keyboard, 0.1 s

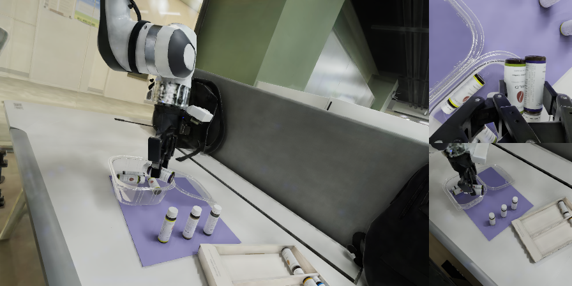R -60 245 520, 16 98 -14, -17 -11 -98, 43. Camera 345, 9 24 97, 94 -34 0

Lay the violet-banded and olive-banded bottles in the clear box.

> a5 f2 w2 q1 x40
